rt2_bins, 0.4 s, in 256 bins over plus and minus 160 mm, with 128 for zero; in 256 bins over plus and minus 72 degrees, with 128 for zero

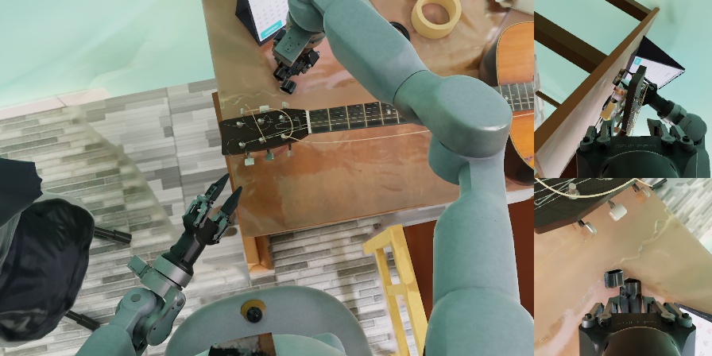R 594 -181 15, 3 15 -99, 73 67 12, 35. L 364 -19 78, 70 -71 -5, 41 34 85, 50. Camera 133 -38 1245, 19 -4 -98, -21 -98 0

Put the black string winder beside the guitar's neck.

0 122 129 157 128 128 128 255 128 128 128 128 128 128 127
